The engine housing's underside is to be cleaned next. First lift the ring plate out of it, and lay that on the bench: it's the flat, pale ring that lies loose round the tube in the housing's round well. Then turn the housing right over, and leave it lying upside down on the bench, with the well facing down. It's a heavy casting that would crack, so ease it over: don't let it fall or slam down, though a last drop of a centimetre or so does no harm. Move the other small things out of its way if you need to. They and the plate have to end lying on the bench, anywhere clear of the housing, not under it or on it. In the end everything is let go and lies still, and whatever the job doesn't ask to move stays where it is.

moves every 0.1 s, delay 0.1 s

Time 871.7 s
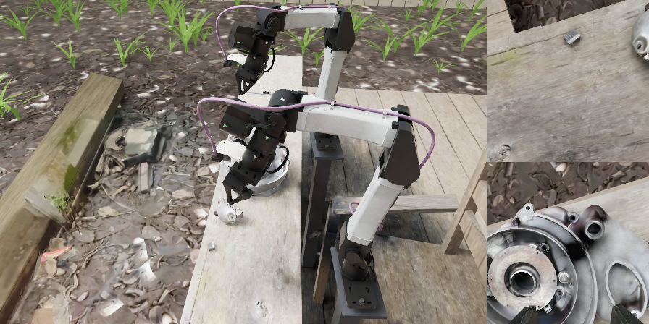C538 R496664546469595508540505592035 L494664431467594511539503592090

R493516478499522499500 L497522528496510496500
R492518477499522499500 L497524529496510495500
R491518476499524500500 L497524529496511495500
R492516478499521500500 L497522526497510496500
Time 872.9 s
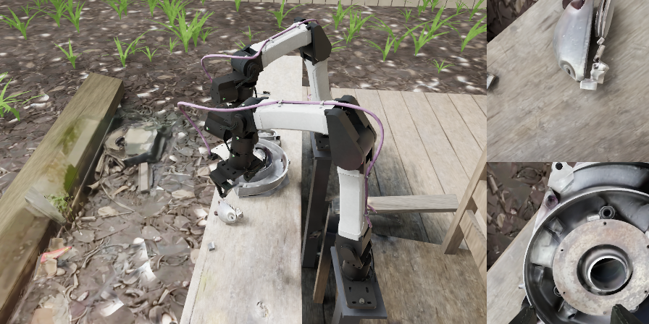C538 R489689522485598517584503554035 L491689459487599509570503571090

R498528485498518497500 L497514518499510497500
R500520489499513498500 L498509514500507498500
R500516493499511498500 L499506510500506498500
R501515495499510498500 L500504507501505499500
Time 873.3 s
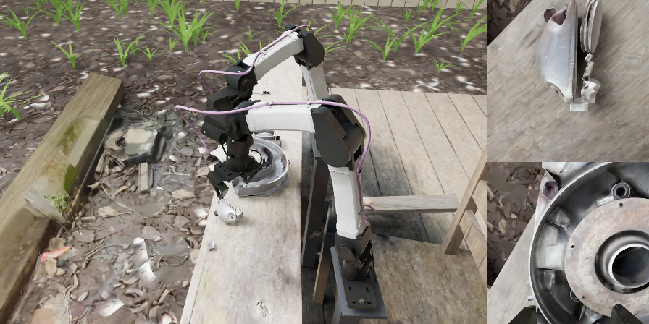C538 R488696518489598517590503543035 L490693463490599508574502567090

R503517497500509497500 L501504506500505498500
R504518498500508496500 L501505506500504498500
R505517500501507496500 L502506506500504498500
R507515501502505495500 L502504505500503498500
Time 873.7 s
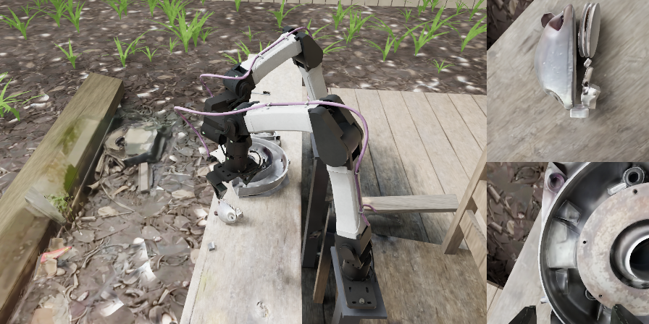C538 R487699516489598515593505535035 L489695464490599508576502565090

R508515504502505495500 L502502505500503498500
R508516505502505494500 L503501504500503498500
R508516505502505494500 L503501503500502498500
R508516505503504494500 L503500503
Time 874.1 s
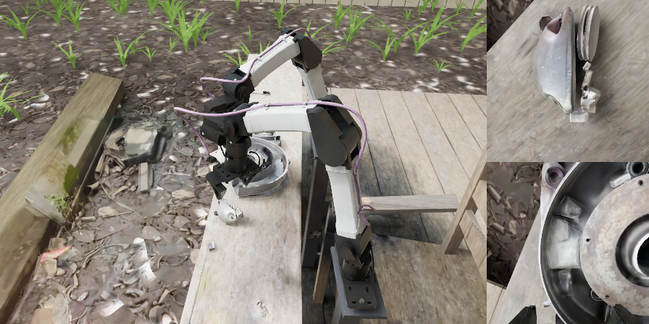C538 R486701515490599514595505531035 L489695464490599508577502564090

R509514505503503495500 L503500503
R509511506503502495500 L503500503
R509508506503502495500 L503500501
R509507506503501495500 L502500500
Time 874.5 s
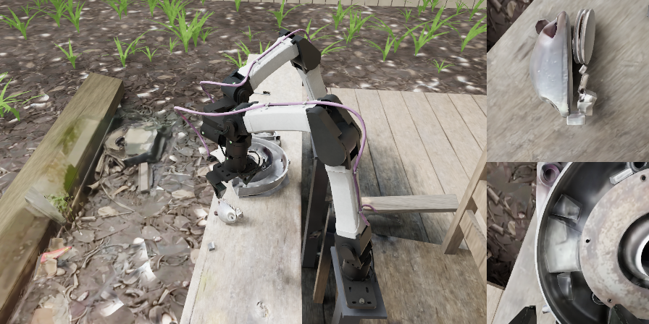C538 R486703515491599514595504529035 L489695465490599509578502563090

R509507506503501495500
R509507506503501495500
R508506506503501495500
R508505506503500496500
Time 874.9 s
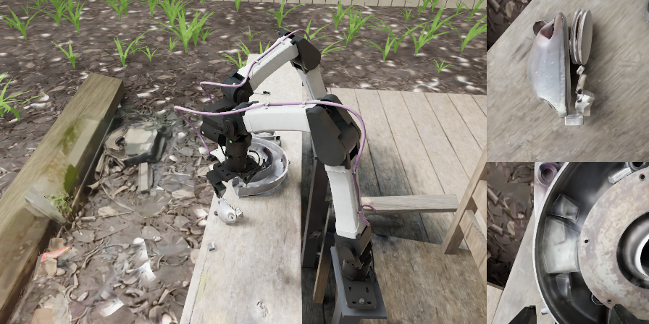C538 R487704515492599514596503529035 L489695465491599509578501563090

R506502505502500497500
R504500503
R501499501
R500499501
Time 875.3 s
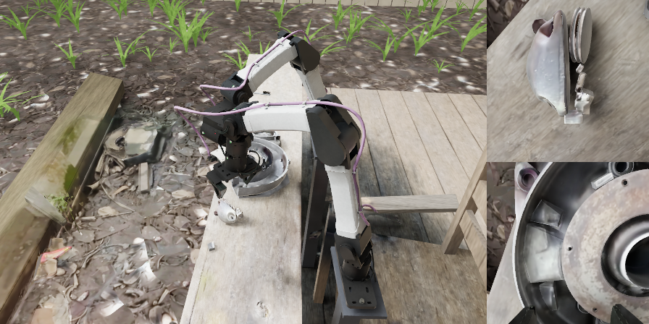C538 R489705516495599516596500529035 L489695465491599509578501563090

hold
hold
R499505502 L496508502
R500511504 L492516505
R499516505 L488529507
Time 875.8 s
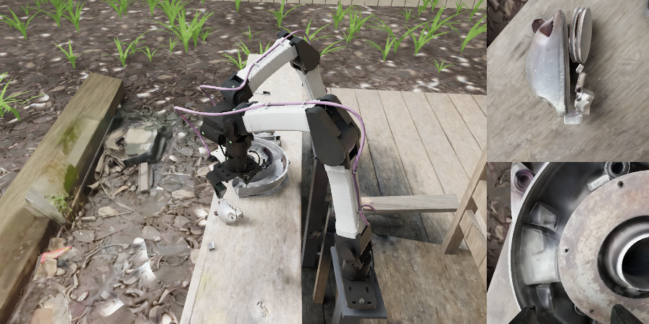C538 R489706517497598517596498529035 L489696465492599509578501563090

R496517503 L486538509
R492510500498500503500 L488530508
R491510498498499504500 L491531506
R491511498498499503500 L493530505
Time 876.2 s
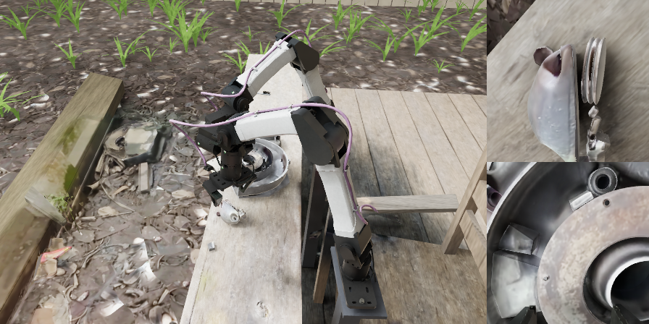C538 R491710519498598518596497527035 L486706467493599508578500563090

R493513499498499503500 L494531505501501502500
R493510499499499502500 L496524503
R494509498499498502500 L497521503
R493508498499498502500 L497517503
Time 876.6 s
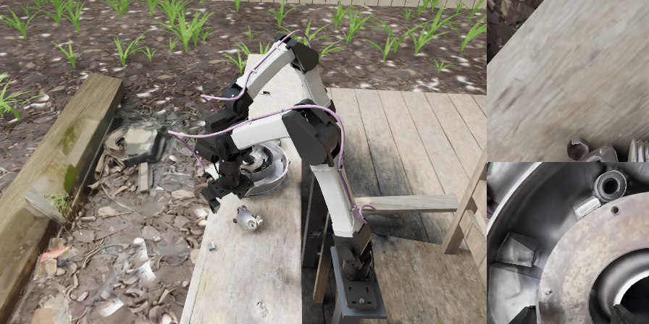C538 R490713520498598518596498527035 L485713468493599508578501563090

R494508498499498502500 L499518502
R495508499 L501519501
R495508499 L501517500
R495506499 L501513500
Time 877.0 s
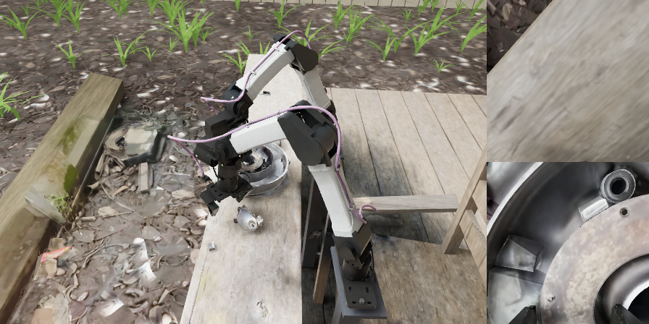C538 R490715520497598517596498527035 L483717469492599509578501562090

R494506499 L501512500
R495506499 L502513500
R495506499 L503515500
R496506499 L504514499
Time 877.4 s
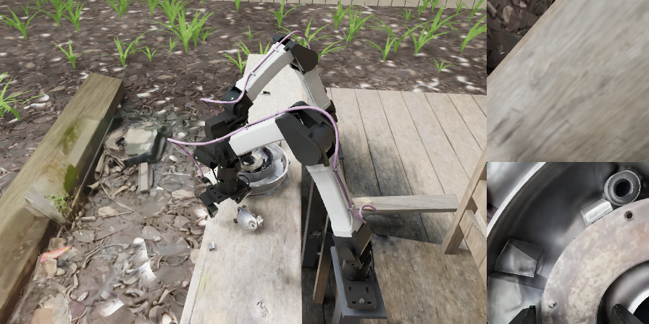C538 R490716520497598517596498527035 L483719470491599509578501562090

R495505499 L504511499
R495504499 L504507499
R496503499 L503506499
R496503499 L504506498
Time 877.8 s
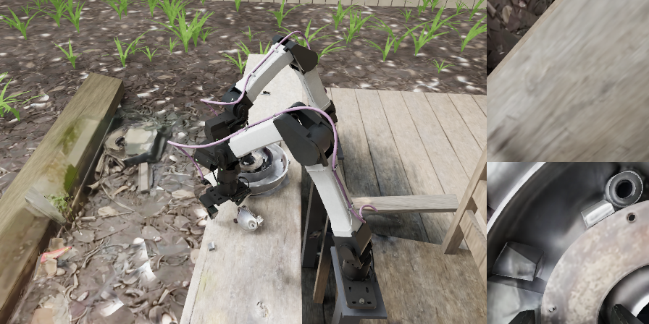C538 R490716520497598517596498527035 L483721470491599509578501562090

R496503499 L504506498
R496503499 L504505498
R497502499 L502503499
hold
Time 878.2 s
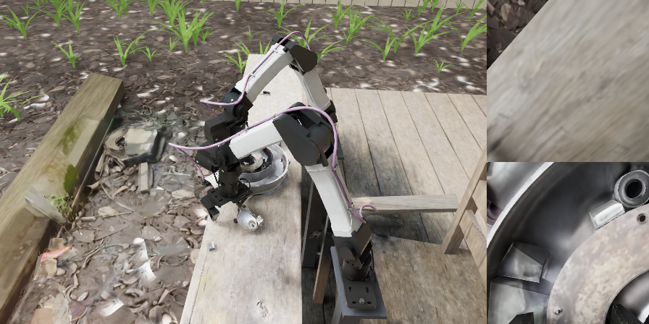C538 R489717520496599517596499528035 L484722470492599509578501562090

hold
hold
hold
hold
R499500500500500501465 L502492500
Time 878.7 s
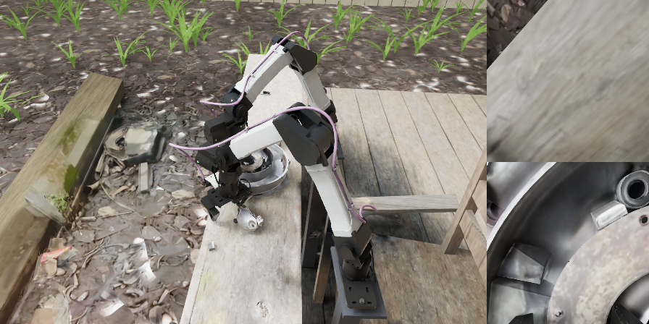C538 R489717520496599517596499529035 L484722470491599509578501562090

R499500500500500501465 L503484501
R497496499499500501476 L507472501
R497491499499500502476 L510460501
R497481499499500502476 L514452498
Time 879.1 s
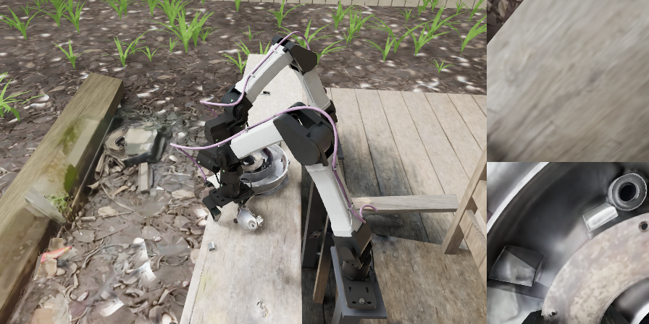C538 R490717520497598517596498529025 L486722469494600507579500561090

R496470498 L516447496503499503500
R496455498 L521463489503498503500
R498443499 L528484481
R499439510499501502490 L528508479
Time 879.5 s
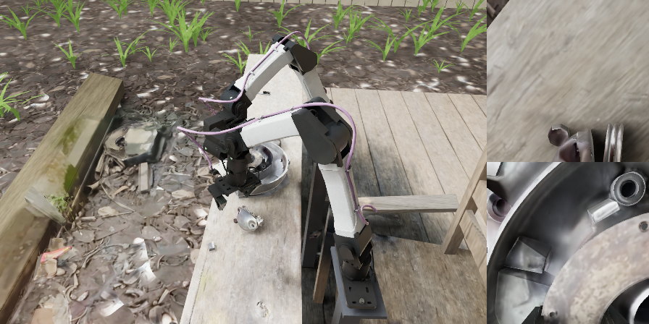C538 R488713519497599517596498529025 L491711468491599510580501561090

R504441524 L518517485
R508454527 L505511495502498503500
R508464531501501498490 L496504502504498505500
R507472528 L491500505504498506500
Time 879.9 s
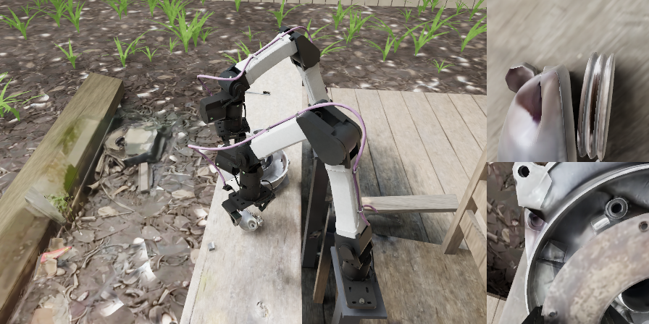C538 R486701524495599516596501526025 L500718461497600506579499561090

R507475527501500500490 L493501504504498505500
R507476525 L495502502503498504500
R509478521 L496501502502498503500
R509482518 L495500502502498502500
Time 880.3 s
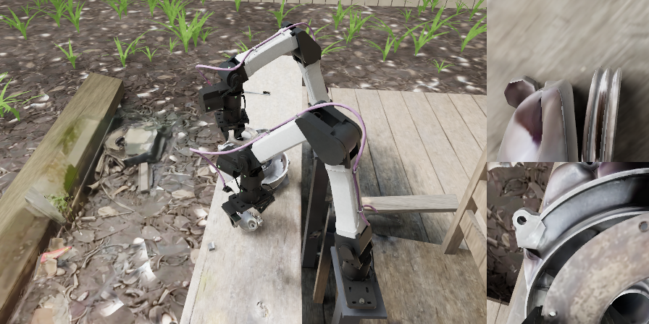C538 R485698531496599516597500525025 L500721461494600508579500561090

R508484517501499499490 L495500502502498502500
R508485516 L497501501
R508485514 L498502500
R509484514 L498503499
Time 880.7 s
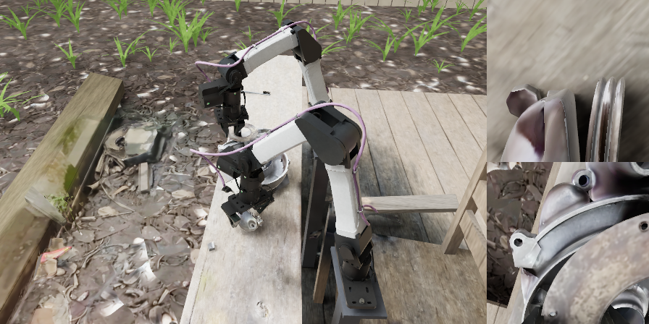C538 R485697535497599516597499525025 L499721462492599509579501561090

R509484513501500501490 L498503500
R507484510 L498502499
R507485507
R506485505
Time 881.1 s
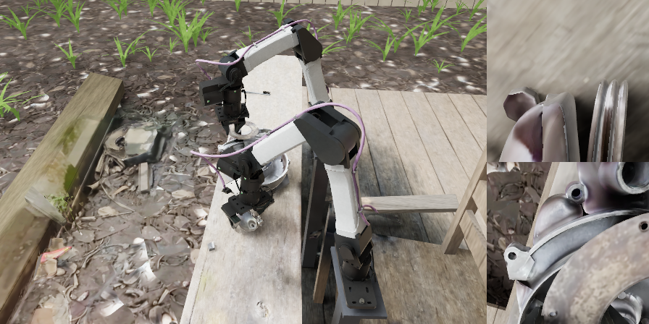C538 R486697537497599516597499525025 L499722462492599509579501561090

R506485505
R506485505
R506485505
R506487505
R505492504
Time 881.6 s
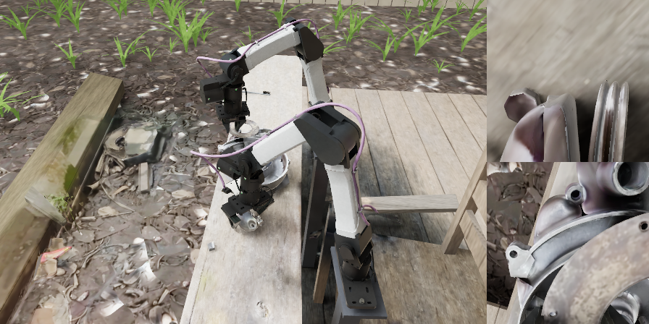C538 R486695538496599516597500525025 L499722462492599509579501561090

R503497502
R502501501
hold
R499502499
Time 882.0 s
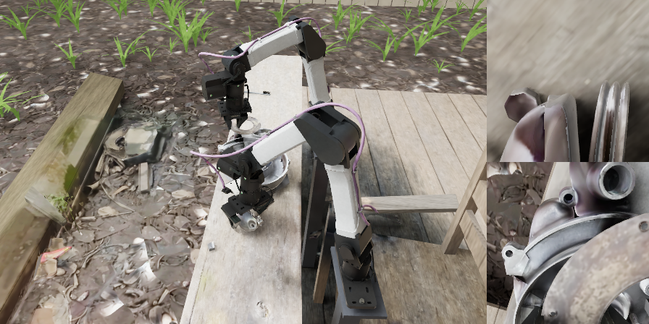C538 R488693538496598517597500525025 L499722462492599509579501562090

R499502499
R499502499
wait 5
R500501514 L500500501500500500460
R501500529 L500500501500500500460
R501500529 L500500500500500500460
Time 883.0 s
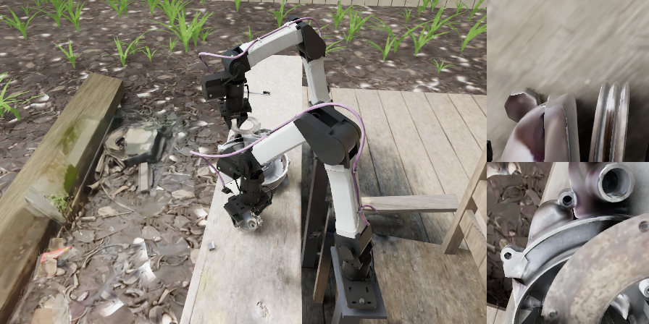C538 R488694540497598517597499525025 L499722462492599509579501562064

R501495533 L500500500500500500460
R500491533498498504490 L500500500500500500460
R501492539498498504490 L501500501500500500460
R500493529498499503490
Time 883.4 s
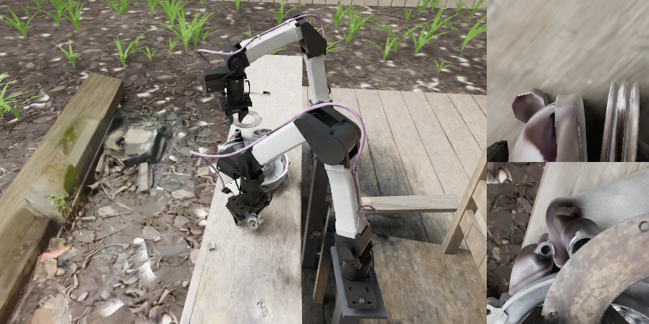C538 R489694553499598518597497522025 L499722462492599509579501562056

R500495527499498503490 L500495500
R501497529499497503490 L500490500
R503497537499498503490 L500485500
R501495530499498504490 L499485501
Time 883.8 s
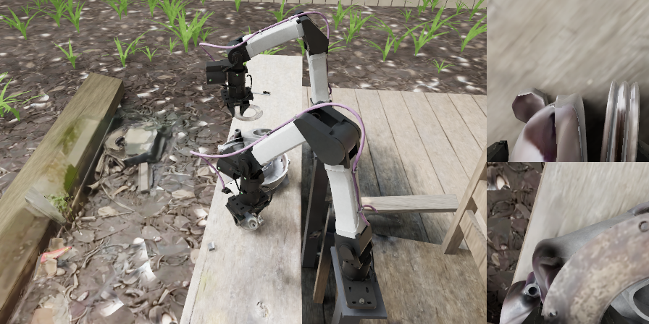C538 R491695564500598517598496521025 L499722462492599509579501562056

R500495528499497504490 L498479496501498501490
R500497530499497504490 L495474492502496502490
R502499537499497504490 L495468488502495502490
R501498529499498504490 L493470491503495504490
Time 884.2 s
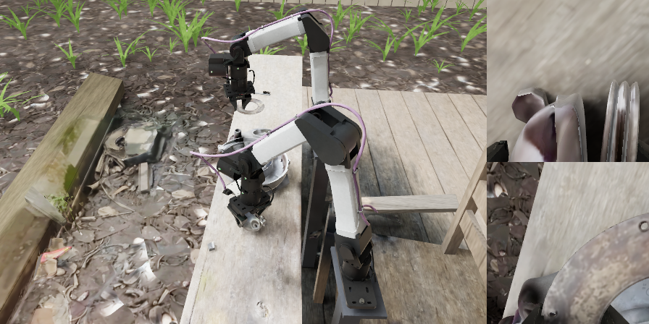C538 R492695575500598517598496520025 L500721460495600507578500563056

R500498527499497504490 L492471484503494504490
R499499528499497504490 L493473476502492504490
R501502536499497504490 L493473465502490503490
R500501528499498504490 L497478472501493503490
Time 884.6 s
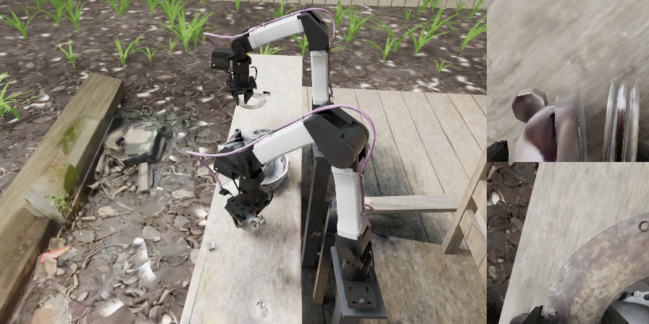C538 R494696586501598518598496519025 L498716454493599507572500569056

R499503526499497504490 L499483471501493502490
R499505528499496505490 L500488469501494502490
R500508535498497504490 L499489463501493502490
R499506528498498504490 L497488471501495503490
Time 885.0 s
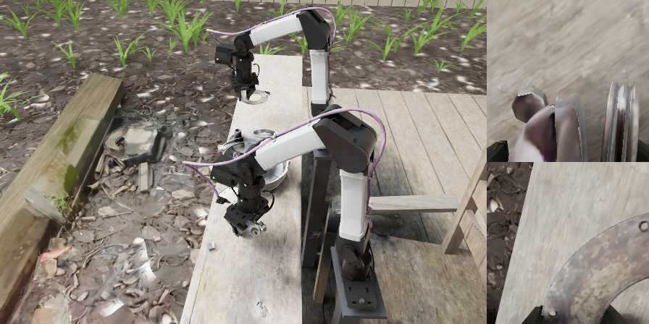C538 R497698597500598518598496518025 L498713443493600507564499577056

R497510526498497504490 L496491473501495504490
R496516526498496504490 L496496471501495504490
R498522533498497503490 L496499465501493504490
R497518526498498503490 L494497473501495504490
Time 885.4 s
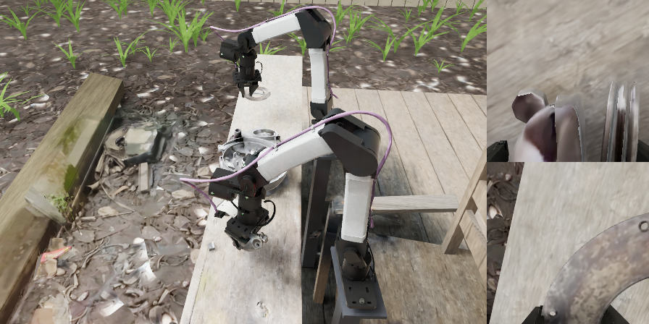C538 R499700607500598517598497518025 L499714432494600506557499582056

R495520524499497503490 L491498481501497506490
R494524524499497504490 L490500485501498507490
R496530528499497504490 L492505483501497506490
R497525523498498504490 L492501486501497505490
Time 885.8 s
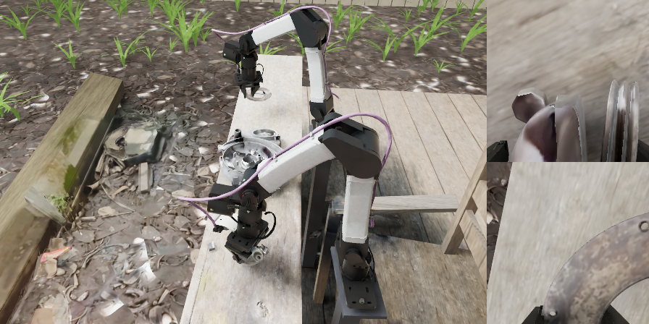C538 R501706616501599517598496518025 L499717424493600505551499586056

R494527519499498504490 L492503491501498505490
R491530518499498505490 L491507495501498505490
R491528514499498505490 L493507496500499504490
R493528511499499504490 L495508497500499503490
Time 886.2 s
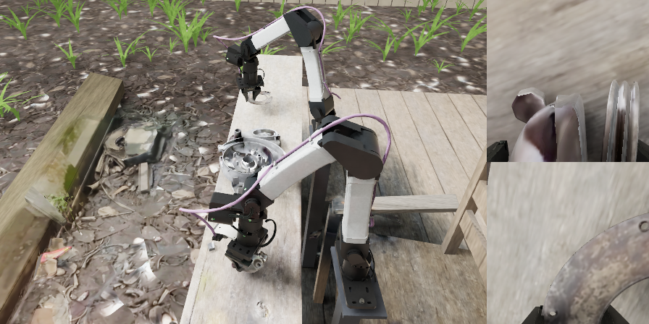C538 R503715623501599516598496517025 L498720421491600505547500588056

R492525508500499505490 L494506498500498503490
R489523506500499505490 L494504498500499503490
R491522504500499505490 L494503499500499503490
R491516504500499505490 L494501499500499503532
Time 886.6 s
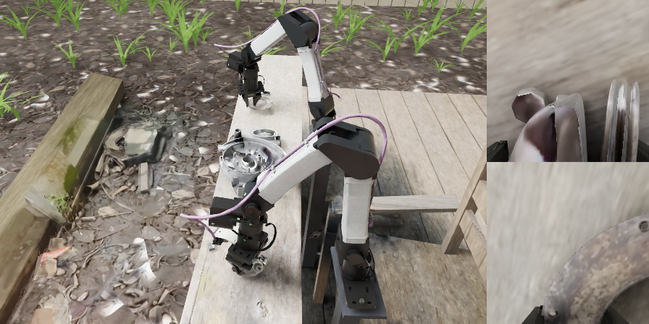C538 R503722625501599516598496517025 L498722421491599505546500589056

R491511503500499505490 L495501498500499503532
R491507502499499504516 L496489498500499502528
R492506501499499504516 L499479498
R493496500498500503515 L499462498
